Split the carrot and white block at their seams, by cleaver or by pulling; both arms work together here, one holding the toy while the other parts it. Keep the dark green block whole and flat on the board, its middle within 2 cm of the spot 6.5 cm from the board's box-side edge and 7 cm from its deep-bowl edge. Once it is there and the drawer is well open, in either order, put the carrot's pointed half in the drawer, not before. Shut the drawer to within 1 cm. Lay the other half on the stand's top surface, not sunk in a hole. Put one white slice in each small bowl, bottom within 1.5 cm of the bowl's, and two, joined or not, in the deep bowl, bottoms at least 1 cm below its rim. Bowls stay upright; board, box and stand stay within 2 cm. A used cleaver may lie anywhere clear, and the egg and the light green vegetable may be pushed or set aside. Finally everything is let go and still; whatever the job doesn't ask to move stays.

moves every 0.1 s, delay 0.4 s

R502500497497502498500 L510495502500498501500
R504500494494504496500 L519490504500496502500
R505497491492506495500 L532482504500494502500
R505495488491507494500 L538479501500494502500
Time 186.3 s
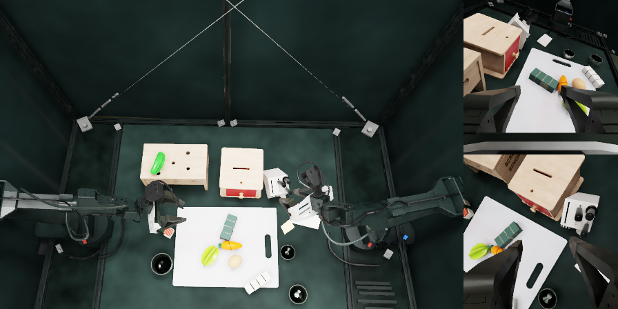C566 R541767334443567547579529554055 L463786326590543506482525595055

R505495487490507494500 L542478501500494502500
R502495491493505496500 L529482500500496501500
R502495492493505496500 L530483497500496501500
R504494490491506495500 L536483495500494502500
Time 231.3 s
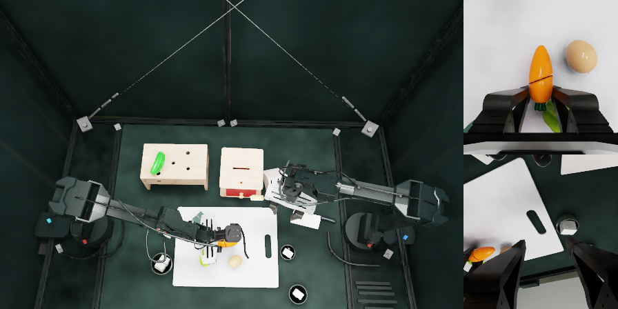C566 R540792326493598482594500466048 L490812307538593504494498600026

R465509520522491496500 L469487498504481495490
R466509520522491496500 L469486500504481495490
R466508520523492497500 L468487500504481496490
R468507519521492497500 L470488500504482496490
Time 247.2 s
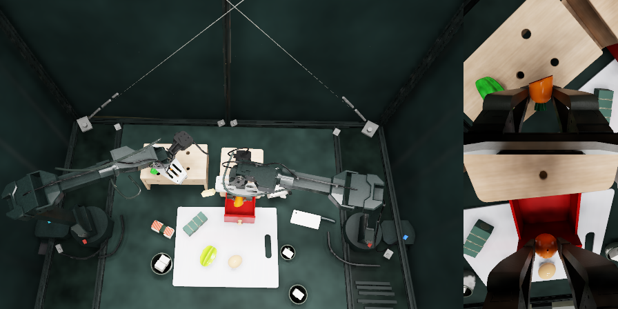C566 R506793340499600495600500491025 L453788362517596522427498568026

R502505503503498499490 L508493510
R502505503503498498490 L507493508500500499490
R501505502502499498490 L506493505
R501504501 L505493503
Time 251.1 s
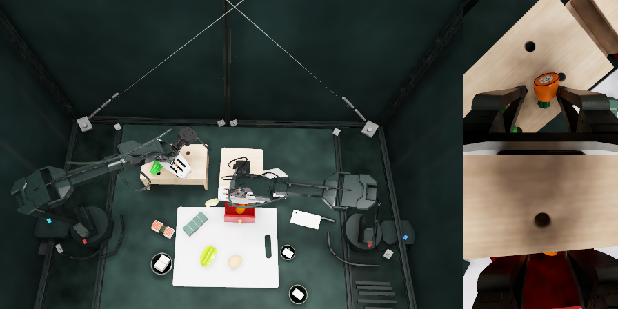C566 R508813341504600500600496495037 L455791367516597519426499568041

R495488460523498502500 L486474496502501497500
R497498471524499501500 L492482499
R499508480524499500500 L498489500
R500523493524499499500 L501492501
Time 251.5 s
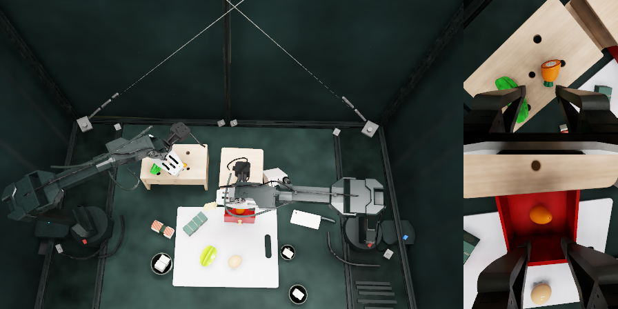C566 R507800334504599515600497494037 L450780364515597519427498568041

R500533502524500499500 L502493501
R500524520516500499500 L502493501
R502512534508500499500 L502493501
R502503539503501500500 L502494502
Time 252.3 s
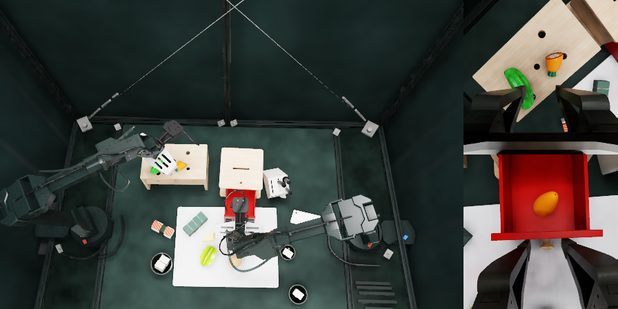C566 R506809327502582557600499497037 L447776364517597520427499568041

R502493535
R502493531
R502493528
R502493518
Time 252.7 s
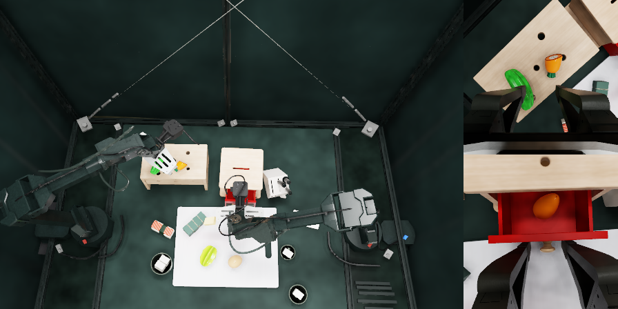C566 R507811340504582557600498497037 L447775364518596520427499569041

R502493511
R501493507
R501493506
R501486498
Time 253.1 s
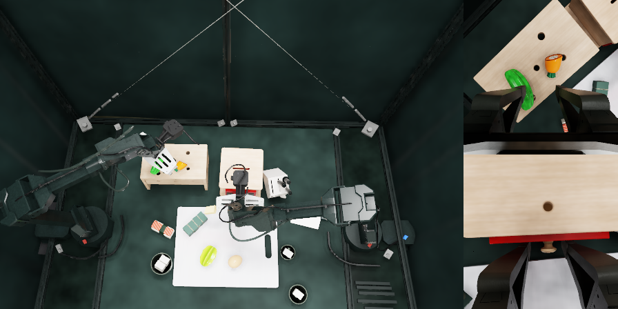C566 R507811348503582557600498496037 L447775364518596520427499569041

R500479489
R499471484
R496466481
R495466484
R496470487
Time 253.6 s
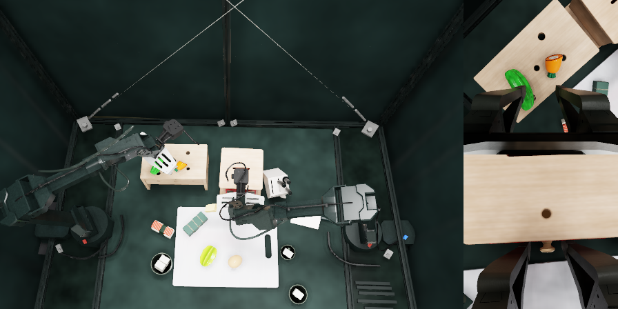C566 R508810349504582557600498496037 L447775364518596520427499569041

R496475490
R497482493
R497484494
R497484495
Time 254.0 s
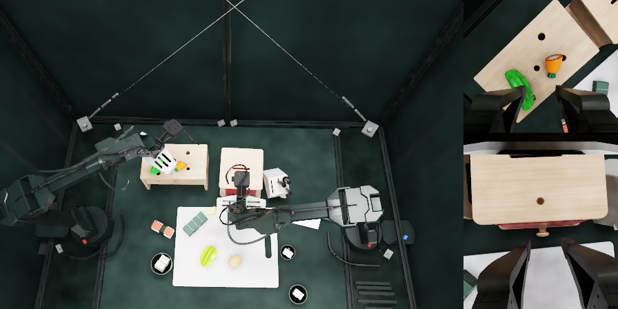C566 R508801344505582558600498495037 L447775364518596520427499569041

R496484494
R496484494
R496484494
R496484494
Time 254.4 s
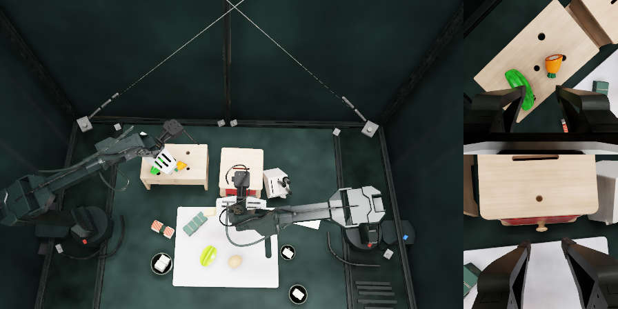C566 R508797342505582558600498495037 L447775364518596520427499569041

R497485495
R497489497
R497490497
R497492498
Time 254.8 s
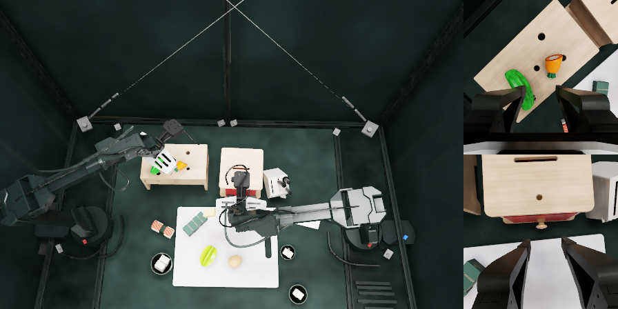C566 R508794341505582558600498495037 L447775364518596520427499569041

R497492498
R497492498
R497492498
R498495498
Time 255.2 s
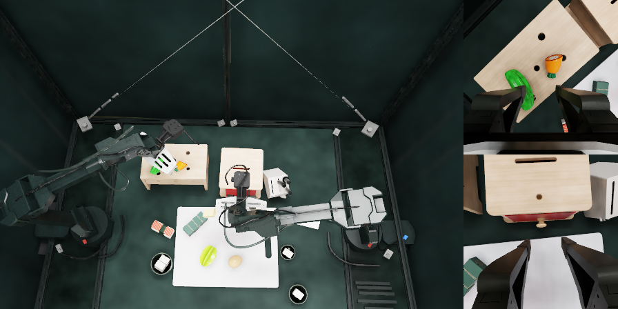C566 R508793341505582558600498495037 L447775364518596520427499569041

R499496499
R499498500
hold
hold
hold
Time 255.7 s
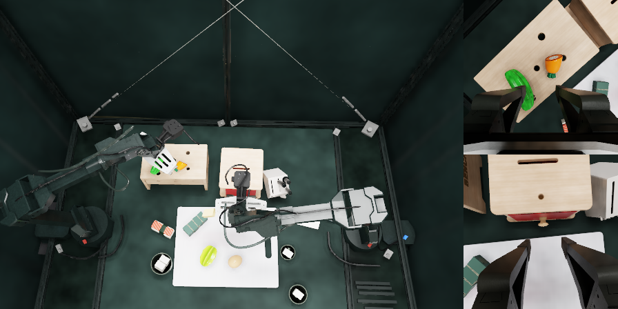C566 R507791340503582558600499495037 L447775364518596520427499569041

hold
hold
hold
hold
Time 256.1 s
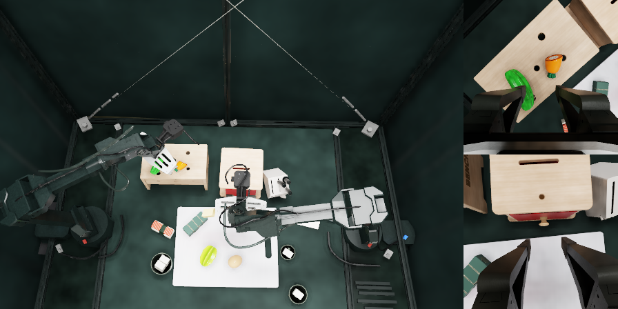C566 R507791340503582558600500495037 L447775364518596520427499569041

hold
hold
hold
hold
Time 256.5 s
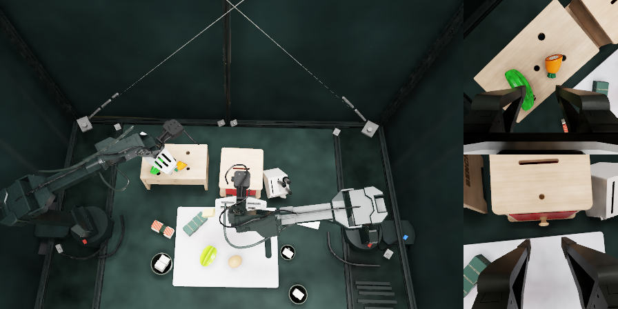C566 R507791340503582558600500495037 L447775364518596520427499569041

hold
hold
hold
hold
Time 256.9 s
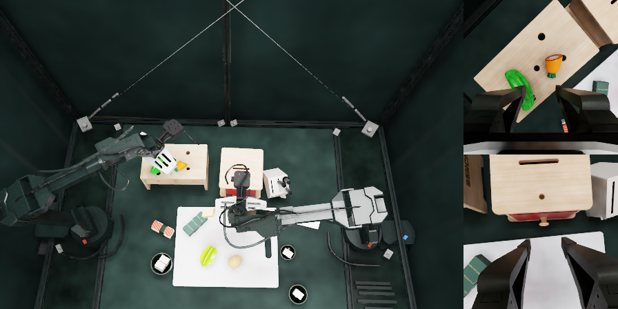C566 R507791340503582558600500495037 L447775364518596520427499569041

done
